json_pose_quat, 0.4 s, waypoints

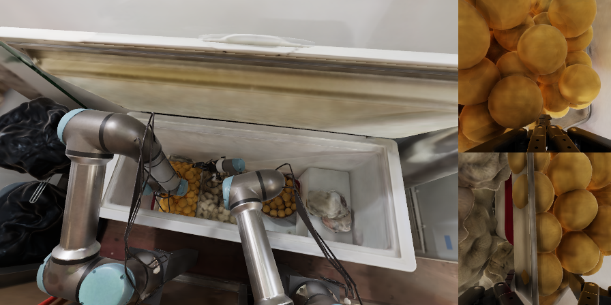R 529 288 249, -1 88 -48, -8 48 87, 70. L 339 452 287, -37 17 -91, -93 2 38, 0. Camera 182 -47 1456, 36 12 -92, 15 -99 -7
{"right": {"position": [0.529, 0.288, 0.249], "rotation": [0.016, -0.035, 0.860, 0.508], "gripper": 0.070}, "left": {"position": [0.339, 0.452, 0.287], "rotation": [0.078, 0.672, -0.711, -0.192], "gripper": 0.000}}

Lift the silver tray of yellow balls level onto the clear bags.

{"right": {"position": [0.530, 0.278, 0.250], "rotation": [0.018, -0.036, 0.860, 0.508], "gripper": 0.030}, "left": {"position": [0.341, 0.439, 0.287], "rotation": [0.079, 0.671, -0.712, -0.190]}}
